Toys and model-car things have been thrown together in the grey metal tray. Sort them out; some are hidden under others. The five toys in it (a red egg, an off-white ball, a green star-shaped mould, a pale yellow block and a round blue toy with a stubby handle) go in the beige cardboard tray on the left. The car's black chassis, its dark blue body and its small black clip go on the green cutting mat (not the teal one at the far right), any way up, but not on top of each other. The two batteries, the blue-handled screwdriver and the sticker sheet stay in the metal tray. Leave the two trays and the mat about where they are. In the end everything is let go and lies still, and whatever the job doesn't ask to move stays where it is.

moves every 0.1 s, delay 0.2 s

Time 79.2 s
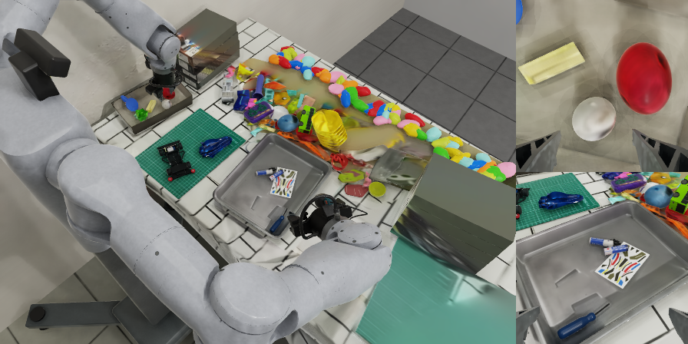C555 R530720374470560574593501537078e495641288 L425750496487599511560499580045e393624466

L552491462497492494500
L554498462498492494500
L553502460498492495500
L554501461498492495500
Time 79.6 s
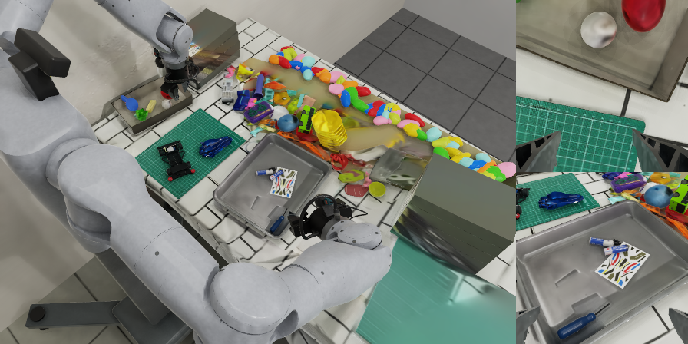C555 R530720374470560574593501537078e495641288 L442741485494600506546497589045e394619464

L554501461497492495500
L553502461497492495500
L553502461498492495500e532512482
L553502460498492495500e534511478
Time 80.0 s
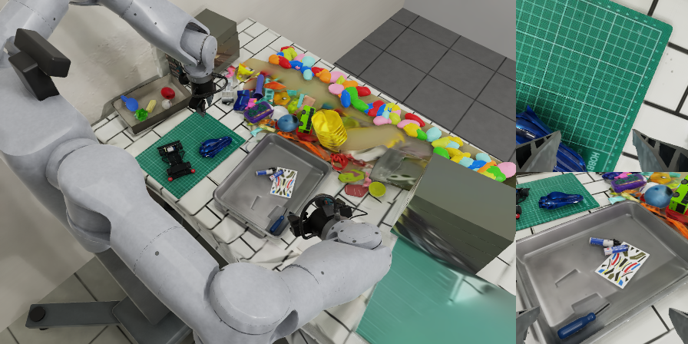C555 R530720374470560574593501537078e495641288 L464742469501600503534497594045e404625461

L553501462499493495500
L553501461498492495500
L553504460497491495500
L553508460498491495500e533522465
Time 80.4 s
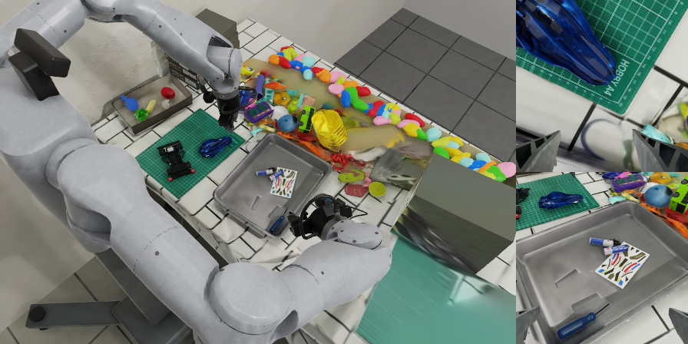C555 R530720374470560574593501537078e495641288 L486742454509600501521498598045e417631453

L545517465498493496500e530527463
L539524472499494496500
L526524480499494497500
L517520484499496498500
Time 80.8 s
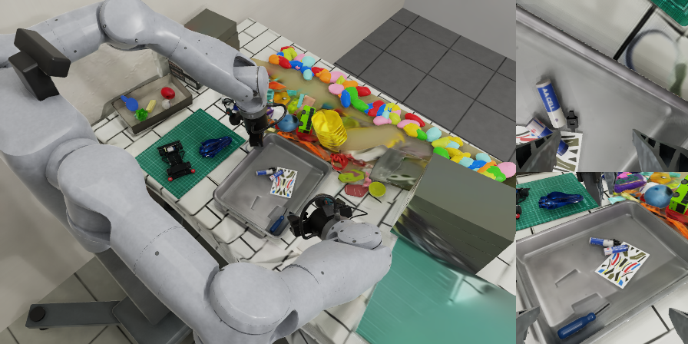C555 R530720374470560574593501537078e495641288 L507746439516599499509500600045e428641441

L509511493
L502505498
hold
L498500501
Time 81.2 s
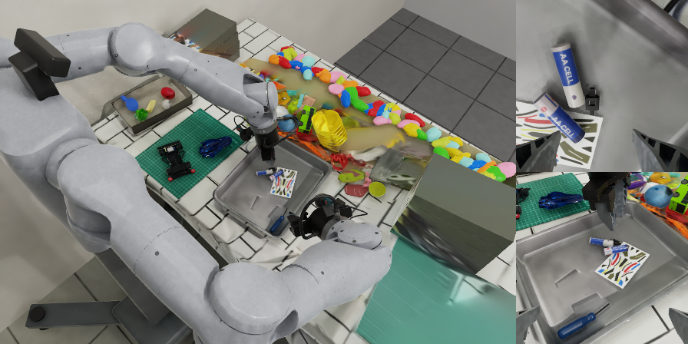C555 R530720374470560574593501537078e495641288 L514752434519598498504501600045e432650433

L498500501
hold
L499500502
hold
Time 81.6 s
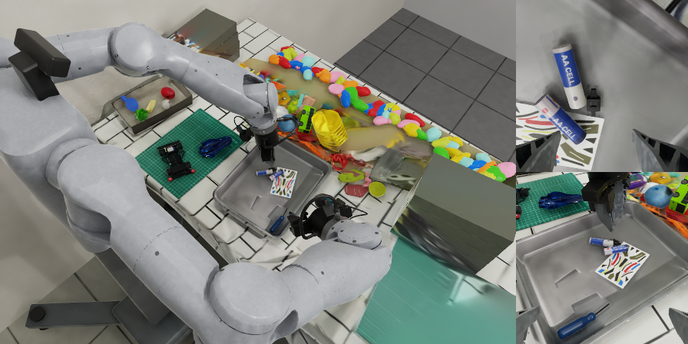C555 R530720374470560574593501537078e495641288 L513753433519598498504501600045e432650432

hold
hold
hold
L504506500500500500473
L508513499500500500473
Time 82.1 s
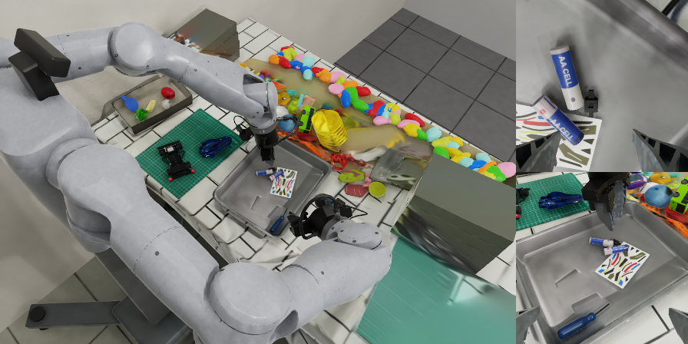C555 R530720374470560574593501537078e495641288 L513753434519598498504501600045e432651432

L507518497500501500485
L505519496
L502516498
L501514497
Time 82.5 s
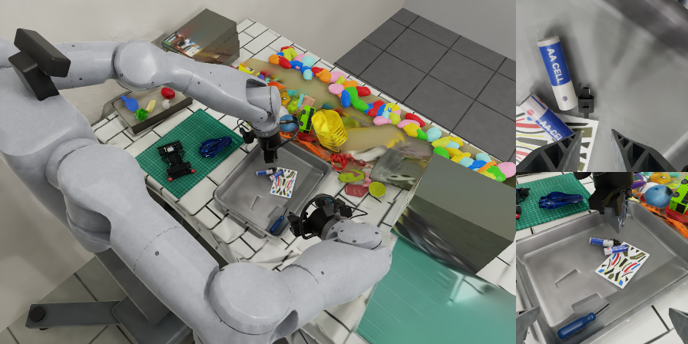C555 R530720374470560574593501537078e495641288 L516757435519598498504501600018e433658426

L500510497
L499507497
L498504496
L497502495
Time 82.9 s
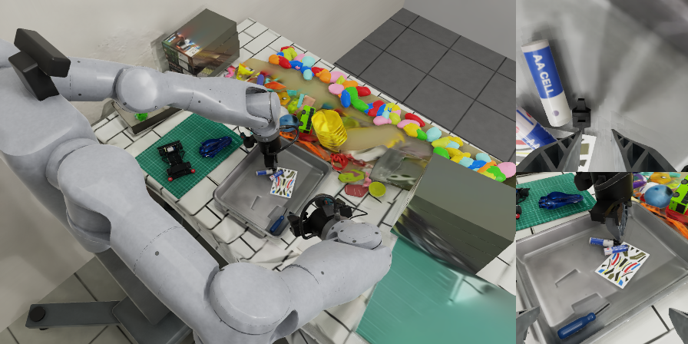C555 R530720374470560574593501537078e495641288 L516762435519598499504501600018e433666418

L495501494
L495501494
L497500498e499487519
L499502498
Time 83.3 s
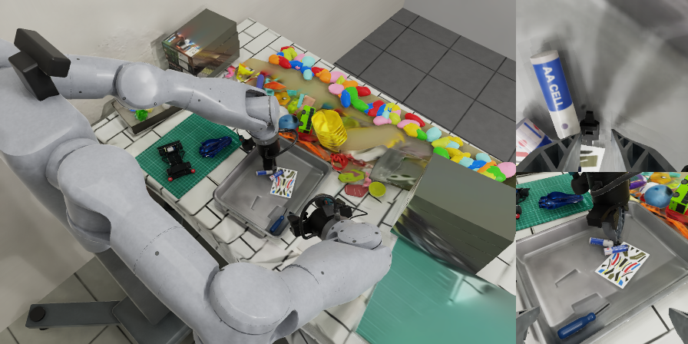C555 R530720374470560574593501537078e495641288 L514763433519598499504500600018e433665420

L500504498
L500505497
L499504497
L498504496
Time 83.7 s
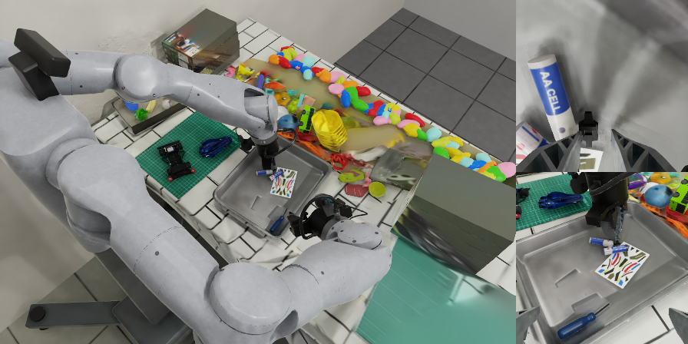C555 R530720374470560574593501537078e495641288 L514763434519598498504501600018e433663423

L498504496
L498504496
L498504496
L497504496
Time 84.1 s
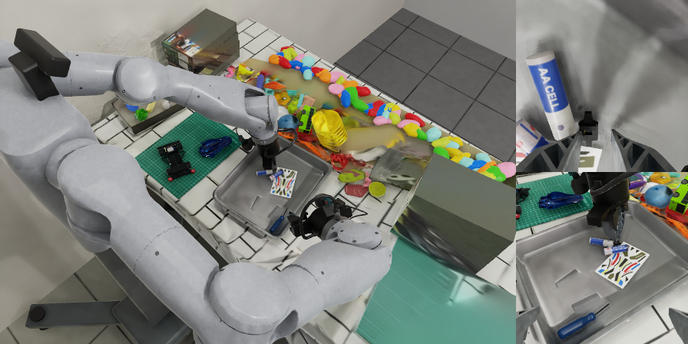C555 R530720374470560574593501537078e495641288 L515763434520598499504501600018e433664422

L497504496
L497504496
L497504496
L497504496
